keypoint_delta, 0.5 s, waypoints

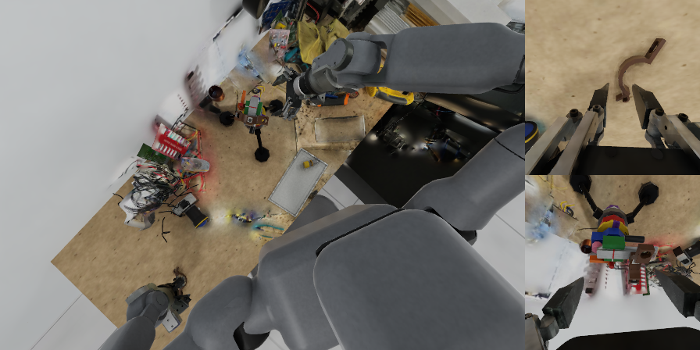R 33 767 311, -53 84 7, -3 7 -100, 88. L -297 1031 -266, 0 100 -1, -77 -1 -63, 30. Camera 1094, 0 99 12, 100 0 0

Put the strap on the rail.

R500500500500499505500500496 L497550500499500498506500504
